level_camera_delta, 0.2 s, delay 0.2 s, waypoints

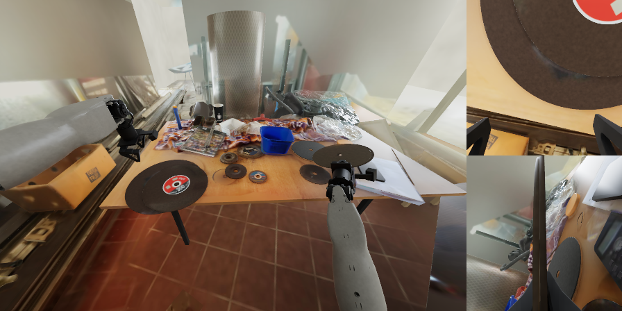R 486 421 525, 55 -2 83, 34 92 -21, 6. L -422 374 549, -3 99 17, 17 17 -97, 90. Base. Camera 532, -1 58 81, 100 1 0

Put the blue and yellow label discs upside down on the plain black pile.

R540510560491498530494 L501500500501500500499 B500500500
